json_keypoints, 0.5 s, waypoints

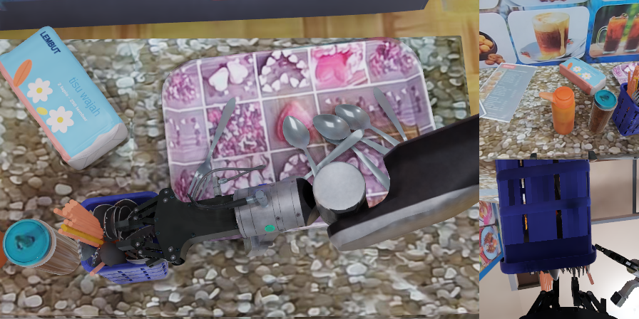R 329 138 205, 19 97 -17, -97 21 12, 16. L 259 442 258, 76 -28 -58, -36 -93 -2, 69. Camera 178 53 959, 25 -9 -97, -35 -94 0
{"right": {"points": [305.9, 22.2, 225.7, 346.5, 134.3, 203.3, 311.4, 142.0, 207.5]}, "left": {"points": [167.3, 476.1, 327.4, 242.7, 400.3, 257.0, 275.3, 483.5, 259.0]}}

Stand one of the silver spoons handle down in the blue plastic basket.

{"right": {"points": [326.9, -52.4, 239.4, 361.0, 33.5, 160.6, 331.9, 50.8, 175.7]}}
